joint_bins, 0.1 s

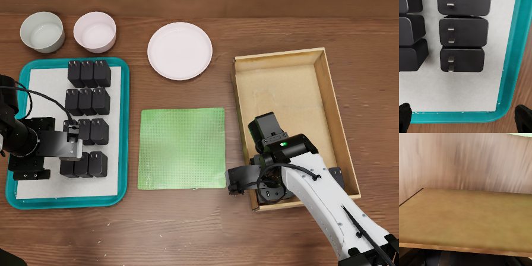R joints 20 98 62 -58 -1 -79, 261 -159 69, -7 -1 -100, 99 15 -7, 56. L joints 16 101 83 -74 -1 104, 308 337 147, -2 1 -100, -100 -5 2, 83. Camera 149 2 877, 28 0 -96, 1 -100 1

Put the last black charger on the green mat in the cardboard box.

128 128 128 128 128 128 110 128 128 128 128 128 128 228
